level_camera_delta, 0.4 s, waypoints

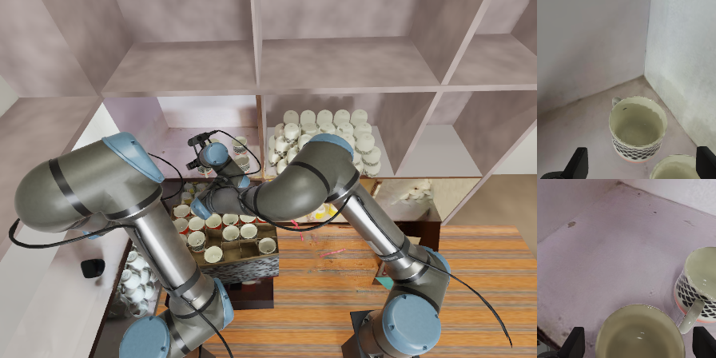R -313 874 815, -40 70 59, 83 0 56, 87. L -638 834 648, -67 66 33, 44 0 90, 88. Camera 942, -2 78 63, 100 3 0

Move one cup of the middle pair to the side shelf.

R501504500500500500500 L508495497500500500499
